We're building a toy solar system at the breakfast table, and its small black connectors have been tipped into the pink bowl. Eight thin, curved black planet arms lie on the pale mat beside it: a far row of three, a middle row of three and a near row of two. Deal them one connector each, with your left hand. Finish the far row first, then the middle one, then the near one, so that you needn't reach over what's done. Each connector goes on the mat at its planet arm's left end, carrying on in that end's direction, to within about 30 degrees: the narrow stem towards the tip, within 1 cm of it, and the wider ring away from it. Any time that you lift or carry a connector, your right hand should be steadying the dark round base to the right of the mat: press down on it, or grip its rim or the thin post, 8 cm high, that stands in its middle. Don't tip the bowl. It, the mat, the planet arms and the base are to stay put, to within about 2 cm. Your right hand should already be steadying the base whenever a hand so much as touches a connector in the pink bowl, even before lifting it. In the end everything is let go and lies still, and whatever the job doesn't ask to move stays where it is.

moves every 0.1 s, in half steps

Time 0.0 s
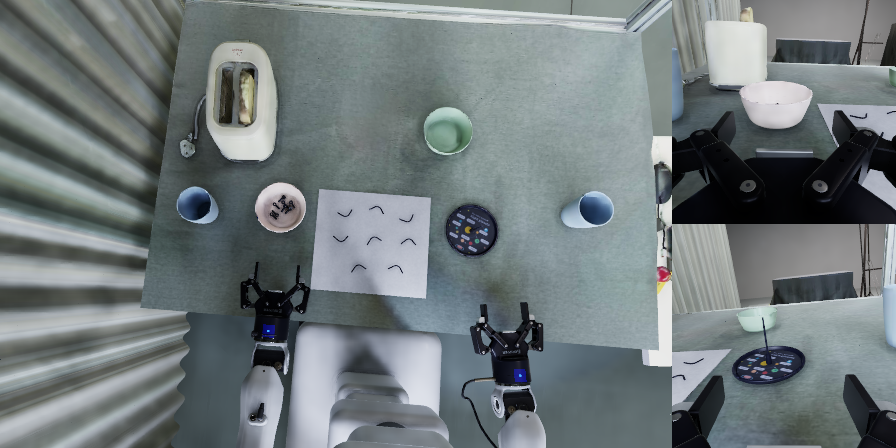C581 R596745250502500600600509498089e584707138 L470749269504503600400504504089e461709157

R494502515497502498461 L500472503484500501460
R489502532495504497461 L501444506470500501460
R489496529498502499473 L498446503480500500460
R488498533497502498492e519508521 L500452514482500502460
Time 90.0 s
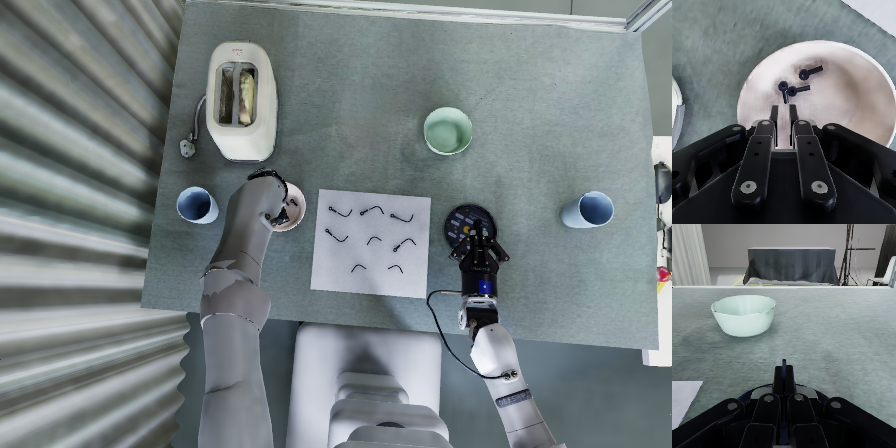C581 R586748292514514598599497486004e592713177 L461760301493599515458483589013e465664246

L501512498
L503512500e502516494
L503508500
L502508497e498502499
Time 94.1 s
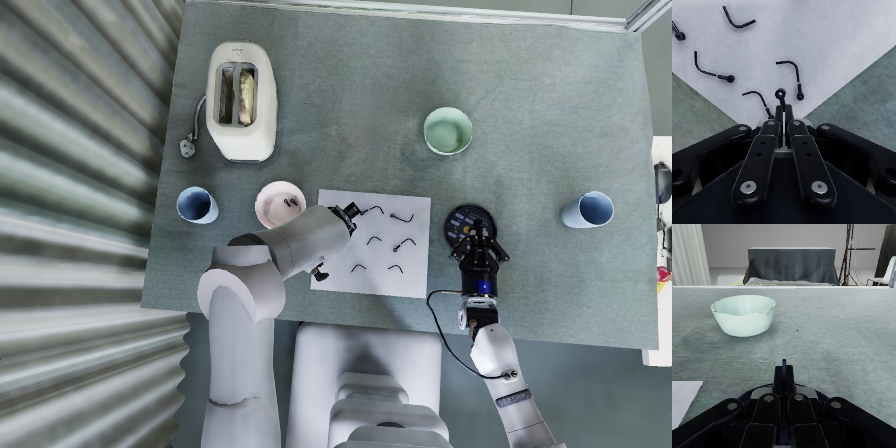C581 R586748292514514598599497486004e592713177 L498746288506598518579484559005e475635251

L538510481501538506500e517510500
L538510481502538504500e514512500
L541514478500536503500
L540514479502536504500
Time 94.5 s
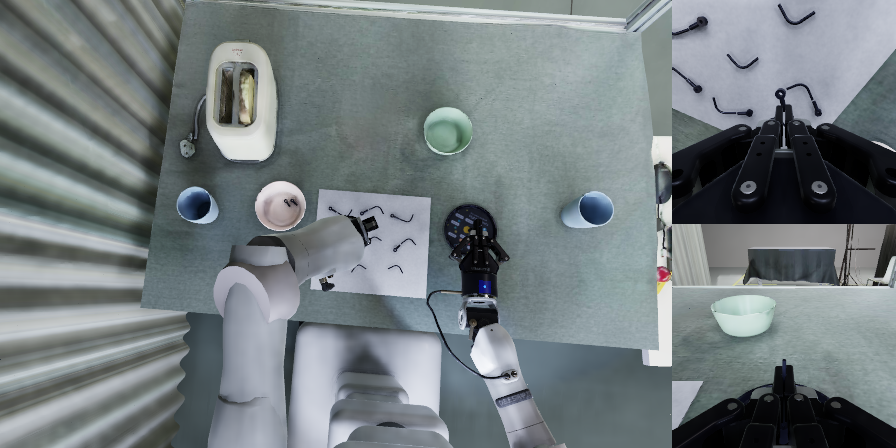C581 R586748292514514598599497486004e592713177 L506748285508598518593486535005e479637251

L536516481502538504500
L531518481501538506500e516518499
L529518484503538507500e508522499
L528518485502536504500
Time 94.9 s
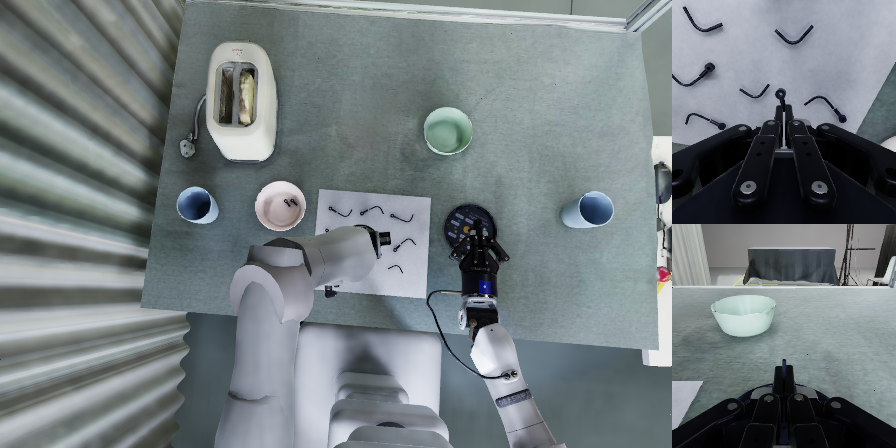C581 R586748292514514598599497486004e592713177 L513751282509598517599490507005e484640251

L521516488502536504500
L517516490504536505500
L513516492504536505500e501518498
L512516494502538504500e493520500
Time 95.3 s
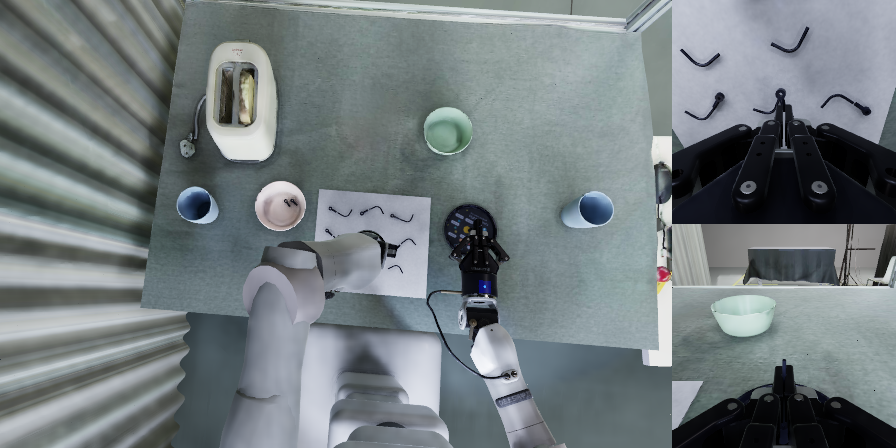C581 R586748292514514598599497486004e592713177 L518754281510598517598494479005e487642250

L509516494502536504500
L506514495504536505500
L505514496504530505500e494518498
L501514498502524504500e484522501
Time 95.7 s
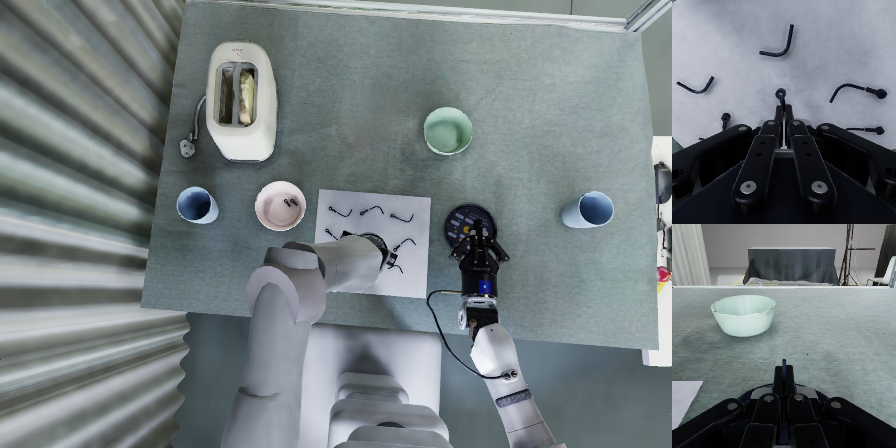C581 R586748292514514598599497486004e592713177 L520756280510598517589498455005e487645250

L501516498500510500500
L503514500
L504512501
L503510500e486520500
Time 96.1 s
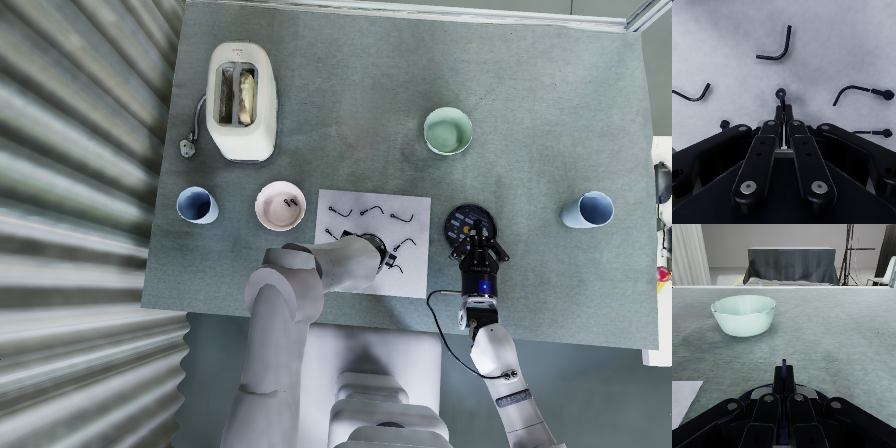C581 R586748292514514598599497486004e592713177 L520759280511598517588499453005e486648250

L502510501e483520500
L500510500
L500506500
hold
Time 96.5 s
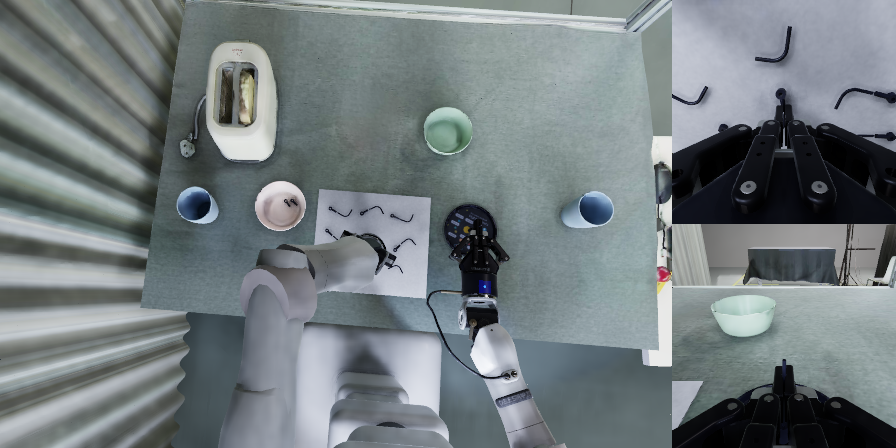C581 R586748292514514598599497486004e592713177 L520760280511598517588498453005e484650250

hold
hold
L502500501500500500514
L502500501500500500512
L500490497500500500507
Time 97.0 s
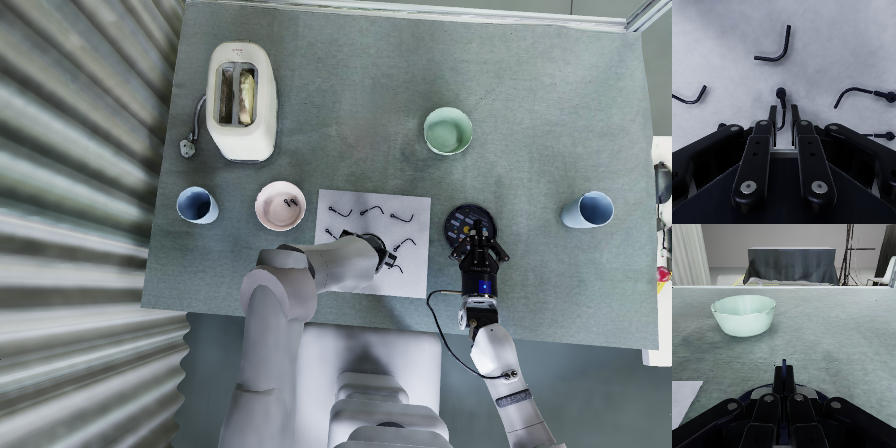C581 R586748292514514598599497486004e592713177 L520760280511598517588498453015e483650250

L499478494
L476462513498484499500
L455452529497466498500e445470508
L440460538498466499500e439476506
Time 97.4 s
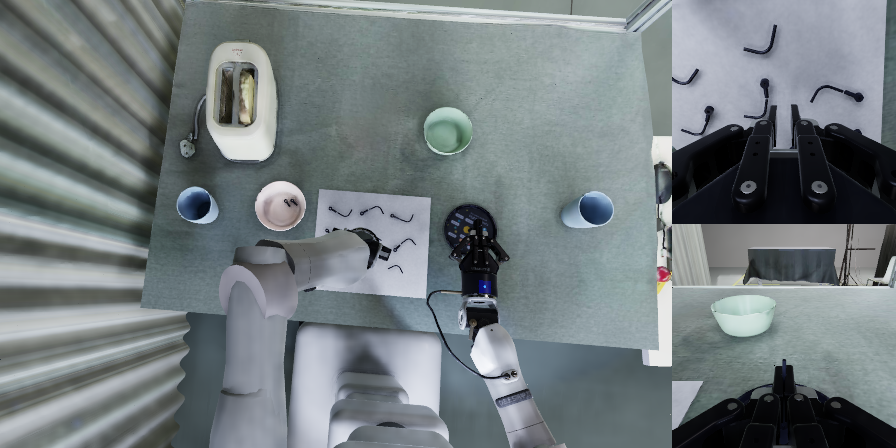C581 R586748292514514598599497486004e592713177 L513753283509598516594497466015e477645251

L440472536500472497500
L441476534500474497500
L440478536498470499500
L437480536498468499500
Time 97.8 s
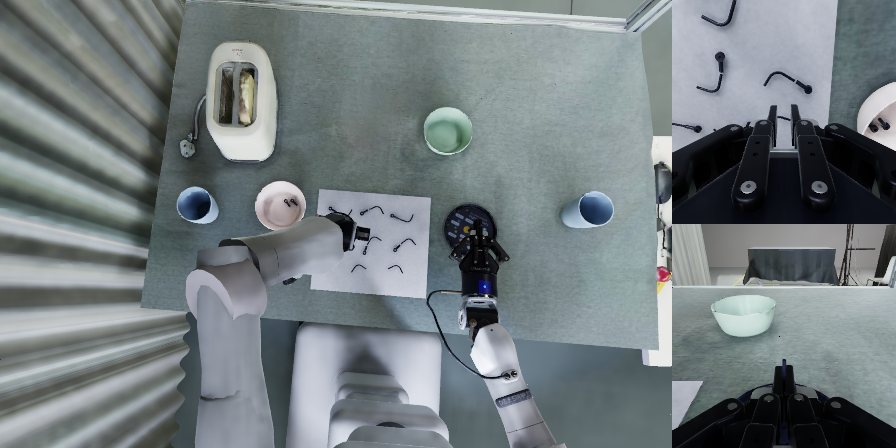C581 R586748292514514598599497486004e592713177 L500749289507598516599495487015e468642251

L453486528500476497500
L453488528500472497500
L448488532498464499500e486492500
L445490529498460499500e488494499
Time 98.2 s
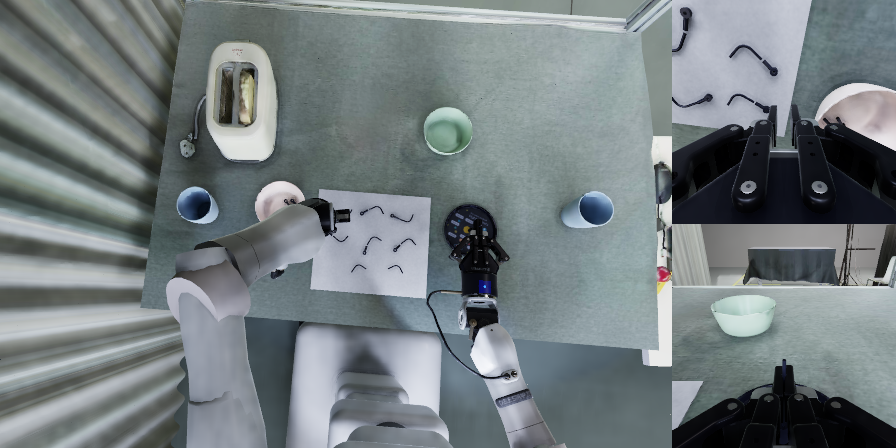C581 R586748292514514598599497486004e592713177 L489747295505599516599493511015e463642250

L452490529500462500500
L457494526501462498500
L463496520501462498500
L466498517500460500500e502502501
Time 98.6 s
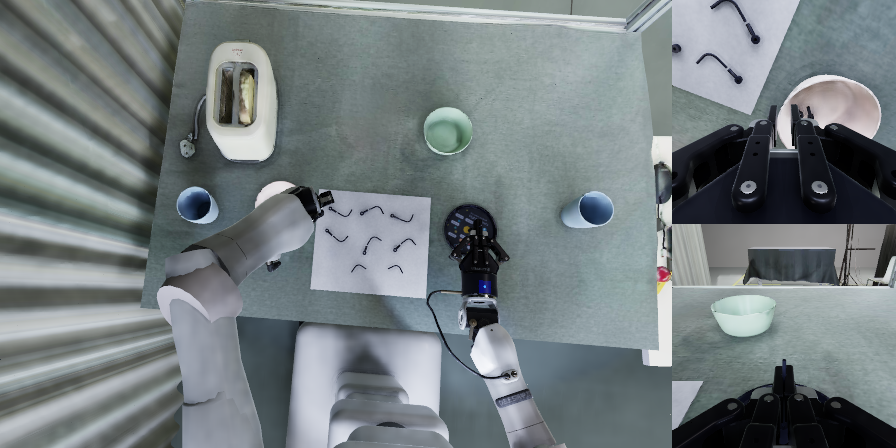C581 R586748292514514598599497486004e592713177 L480746299501599517592493539015e460642250

L471500516501460498500e509502501
L476498517503464500500
L477498515501462498500
L476502513501462498500
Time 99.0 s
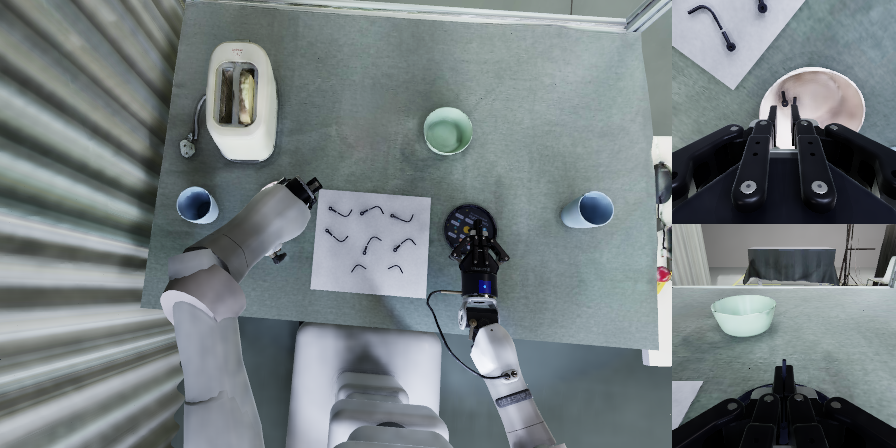C581 R586748292514514598599497486004e592713177 L474745301497598518577491563015e461643250

L476502513502462501500e512506501
L487502505500478500500e519496504
L490500510502484501500
L487500511503478500500
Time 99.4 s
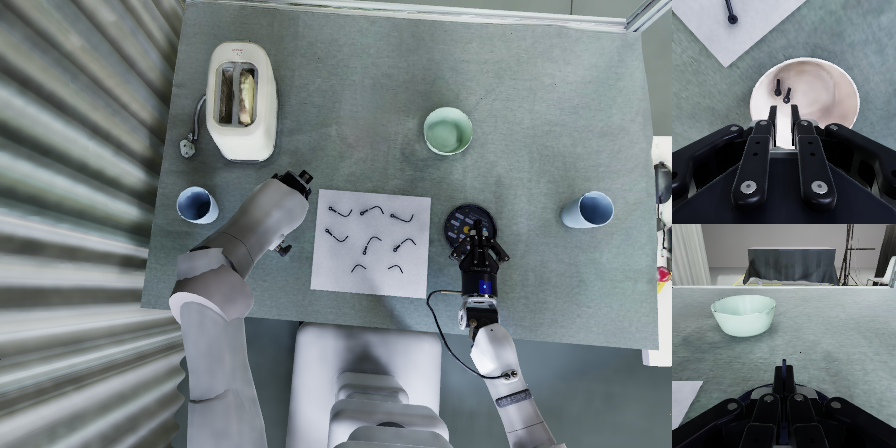C581 R586748292514514598599497486004e592713177 L470746302494598517564490577015e463644250

L487504508503478500500
L490504503500486500500e518498503
L493504503500490500500e522496504
L494502508503492502500
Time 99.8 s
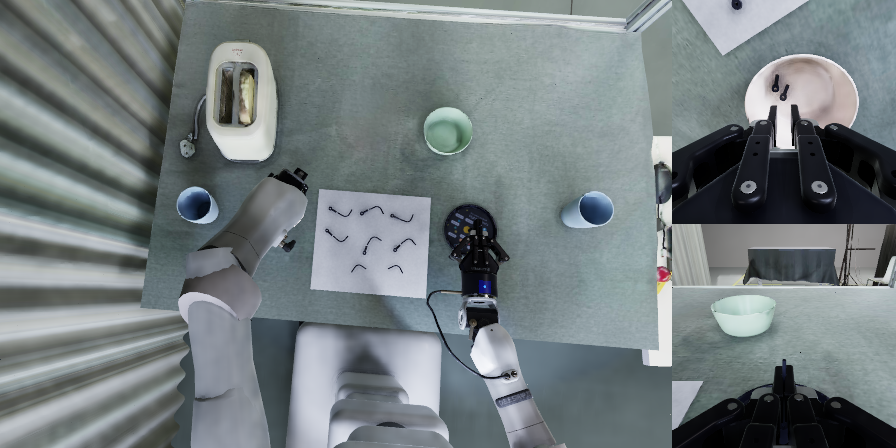C581 R586748292514514598599497486004e592713177 L468747303493598517555490583015e465645250

L493506507502490501500
L492510504500488500500
L496506502500492500500
hold
